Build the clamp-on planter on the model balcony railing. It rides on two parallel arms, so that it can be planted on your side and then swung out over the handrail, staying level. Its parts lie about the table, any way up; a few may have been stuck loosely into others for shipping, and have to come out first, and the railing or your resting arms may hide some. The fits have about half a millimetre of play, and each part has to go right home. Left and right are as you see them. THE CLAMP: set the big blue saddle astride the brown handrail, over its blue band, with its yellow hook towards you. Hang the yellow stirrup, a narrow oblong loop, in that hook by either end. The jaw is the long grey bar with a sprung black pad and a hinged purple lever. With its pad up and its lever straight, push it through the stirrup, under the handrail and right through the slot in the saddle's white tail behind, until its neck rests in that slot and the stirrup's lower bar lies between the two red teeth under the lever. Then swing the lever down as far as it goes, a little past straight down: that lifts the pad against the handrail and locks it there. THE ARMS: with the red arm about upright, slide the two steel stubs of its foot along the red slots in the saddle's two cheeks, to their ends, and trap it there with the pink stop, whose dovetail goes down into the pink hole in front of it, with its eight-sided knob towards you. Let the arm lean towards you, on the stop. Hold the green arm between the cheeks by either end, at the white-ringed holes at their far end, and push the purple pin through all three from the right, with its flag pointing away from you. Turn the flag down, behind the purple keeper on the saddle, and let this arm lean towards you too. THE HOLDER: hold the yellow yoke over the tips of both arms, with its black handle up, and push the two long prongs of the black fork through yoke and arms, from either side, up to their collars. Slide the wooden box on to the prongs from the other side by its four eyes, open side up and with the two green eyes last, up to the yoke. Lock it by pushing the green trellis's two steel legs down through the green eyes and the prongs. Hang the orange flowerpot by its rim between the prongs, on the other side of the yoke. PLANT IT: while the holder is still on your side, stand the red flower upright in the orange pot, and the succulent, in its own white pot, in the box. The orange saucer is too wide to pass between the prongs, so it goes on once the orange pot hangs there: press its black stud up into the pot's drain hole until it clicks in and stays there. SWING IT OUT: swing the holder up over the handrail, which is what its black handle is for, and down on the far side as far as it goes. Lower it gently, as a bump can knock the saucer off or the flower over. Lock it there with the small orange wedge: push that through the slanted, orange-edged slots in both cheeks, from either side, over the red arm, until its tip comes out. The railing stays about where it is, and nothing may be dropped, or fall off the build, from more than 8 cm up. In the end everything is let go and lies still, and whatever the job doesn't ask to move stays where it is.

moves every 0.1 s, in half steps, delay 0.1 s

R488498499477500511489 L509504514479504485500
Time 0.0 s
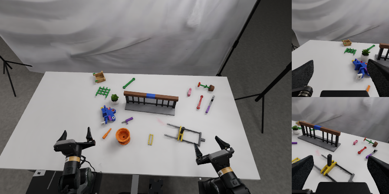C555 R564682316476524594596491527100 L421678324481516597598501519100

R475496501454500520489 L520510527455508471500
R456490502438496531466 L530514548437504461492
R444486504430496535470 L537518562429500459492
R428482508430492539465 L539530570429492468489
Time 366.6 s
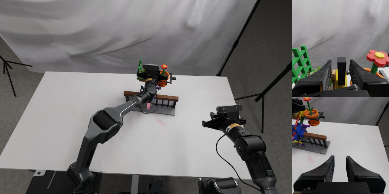C555 R571657336494559580600501507022 L511667414510520597599502489035

L496506499
L496506499
L498506500
R464508514494486509500 L494502480
R428514529488474516500 L492498461
R388514540486462526500 L489490440
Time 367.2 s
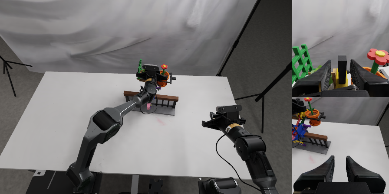C555 R568656337490560580599503510022 L510668413509522597599503490036

R368520548481458531500 L494478425
R357520550482456533507 L494482417491514486500
R356518547484458535507 L491492414480530473500
R354516547486462536505 L473502410466548476500
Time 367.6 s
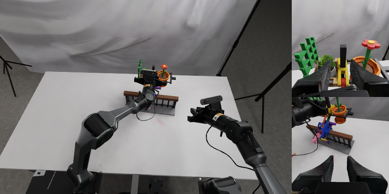C555 R547659343463563568593521531027 L508666401513524596599500487036

R354514547485466538500 L456508406461560483500
R356514547485470540500 L431528404456560502496
R359516550487474540500 L425542407460552515500
R406512534492484527500 L442540429469536520500
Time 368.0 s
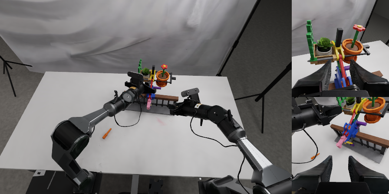C555 R523663350438559552579542545030 L499667387542542580590487459034

R419514531493488523500 L435556432467526527500
R417514532492490525500 L422572427464522533500
R421518533493492523500 L407592421457516537500
R430520529492494519500 L400600424454512539500
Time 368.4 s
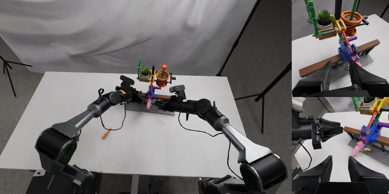C555 R509665356427552545569555548030 L487675376546562563584492446033

R459512517495498513500 L400604426452504538500
R479504510498498508500 L400604426454502539500
R491500504 L402602426453496536500
R496502501 L402602426453494536500
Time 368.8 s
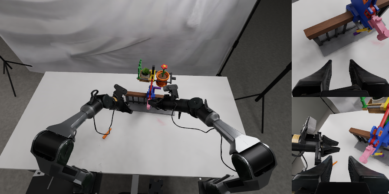C555 R502667358423548543564560547030 L470691364532584543583497444033

R496502501 L403604423453492536500
R496502501 L402608418451490536500
R496502501 L411596422454490533500
L420582427458490530500
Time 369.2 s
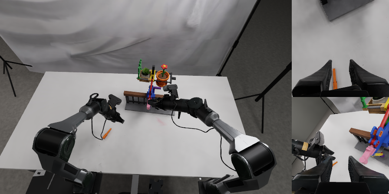C555 R502667358423548543564560548030 L455706353513597521585500447033

L438562439466492523500
L450548450473492519500
L469532466483494513500
L483520478490496508500
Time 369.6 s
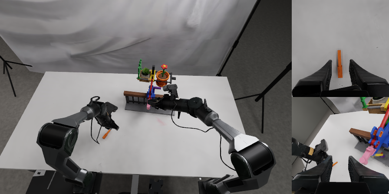C555 R502667359423547543564561547030 L446714346501600506587502450033

L491512486493498505500
L492510488493498503500
L494508488494498501500
L494508488
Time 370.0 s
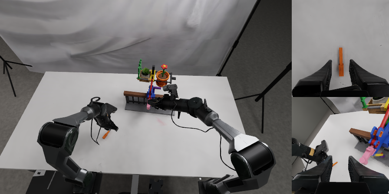C555 R502667359423547543564561547030 L445715345499600504587503451033

L496506489
L498506491
L499504496
hold
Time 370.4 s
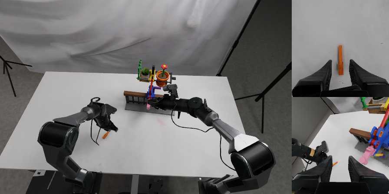C555 R502667359423547543564561547030 L445716344499600503587502451033

hold
hold
L498510500516500491500
L496520499533498483500
L501526506542498479500
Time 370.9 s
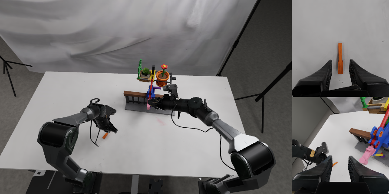C555 R502667359423547543564561547030 L444718341500600503587502451033

L506524520544498479500
L508528527532500487500
L507530530520500494500
L504520526513498499468
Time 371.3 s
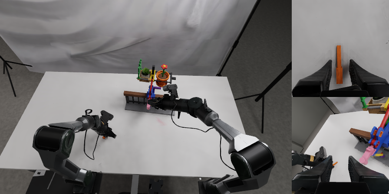C555 R502667359423547543564561547030 L444724341510597520588501452033

L502510517506498499468
L502502511504498499483
L503500507504500499494
L503500507504498499494
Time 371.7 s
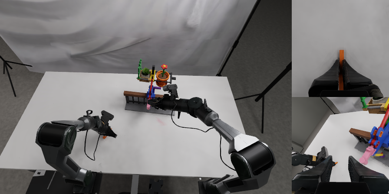C555 R502667359423547543564561547030 L444726343510597523588502452007

L503500507504498499494
L501500506
L501500506
L501500504
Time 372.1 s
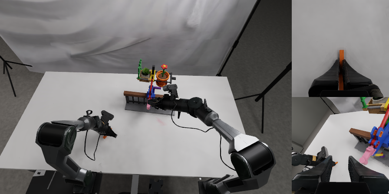C555 R502667359423547543564561547030 L444726343511597523588502453007

L501500504
hold
hold
hold
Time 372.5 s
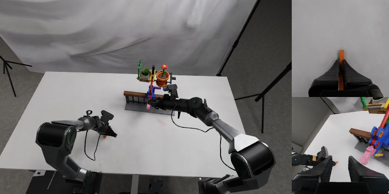C555 R502667359423547543564561547030 L444726344511596524588502453007

hold
hold
R511478468484496507500 L502474500498500500494
R521456435470492516500 L506448501498496498494
R539440429447500525500 L533428516490474479494
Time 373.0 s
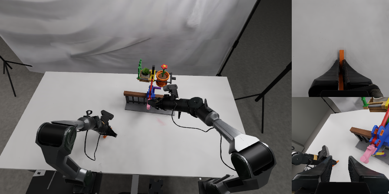C555 R502666357422548540562564546030 L444725344511596524589502454007

R551434438434508530500 L559420530486454464494
R550446462425518530500 L582406537481440449494
R543456481422524529500 L592394537479434440494
R526466494422528529500 L596378530478436435494
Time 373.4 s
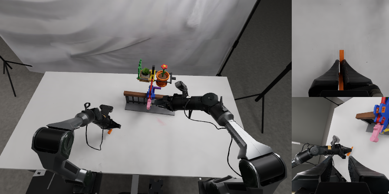C555 R509655349415545528550585515030 L453714348523595520596482477007

R514472501422528529500 L597368526476438433494
R496478507421528533500 L596358522473442430494
R484480515422528536500 L596352520471446428494
R473476527425528542500 L593346517470452425494
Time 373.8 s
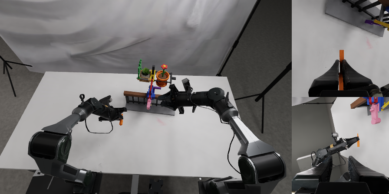C555 R512650351412541523534589470030 L468696352548585520585449515007

R467474536426530545500 L591342515468454425494
R467474538437526541500 L589338514466460423494
R469478538449524536500 L587338514464464422494
R480486526470516522500 L588348520462470422494
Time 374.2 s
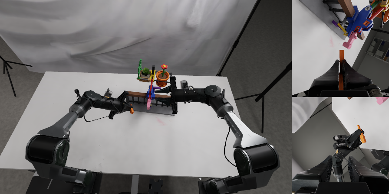C555 R508647357407529523507575434030 L482675356573565523550427547007

R490494516485510511500 L586360526460474423494
R496498507495504505500 L575398531465480439494
R497500505 L564436533468484452494
R497500503 L540462521482492471494
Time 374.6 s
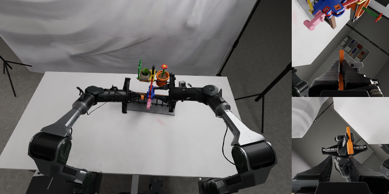C555 R506646359406525525499569428030 L495658361588540526512428568007

L518474512493496484494
L505474503500500492494
L504476501
L504476501
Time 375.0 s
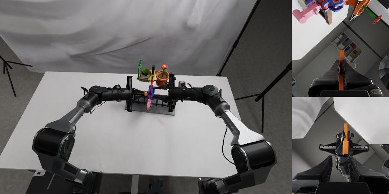C555 R506646360407525526498569427030 L498657364590535526504433574007

L502476498
L503480497
L501486496
L501490496
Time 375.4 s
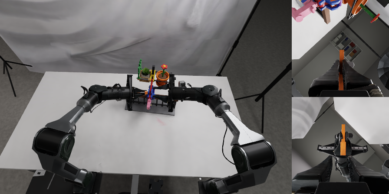C555 R506645360407525526498569427030 L498655364590533526504432573007

L501494496
L498496498
hold
hold
hold
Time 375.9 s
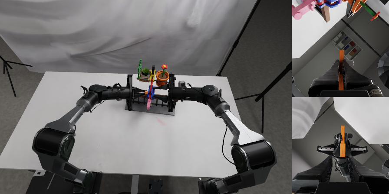C555 R506645360407525526498569427030 L499654364591533526504432573007

hold
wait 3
R484504500498502498500
R471506500
R467508501
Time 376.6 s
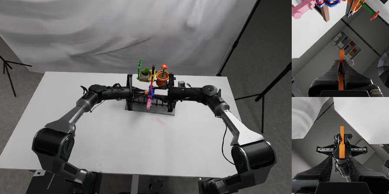C555 R505646360407525526498568427030 L499654363591532526504432573007

R473506502
R478504505
R482500508
R482500508
